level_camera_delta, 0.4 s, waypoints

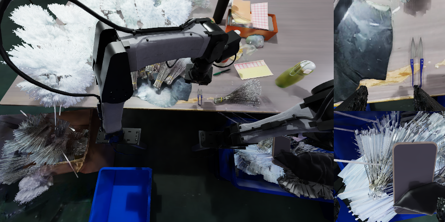R 544 497 82, -1 100 7, 90 4 -43, 94. L 120 429 321, 4 97 25, 99 0 -16, 46. Camera 553, -2 92 38, 100 2 0

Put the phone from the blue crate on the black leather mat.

R532544464492502500500 L556544488494499502499
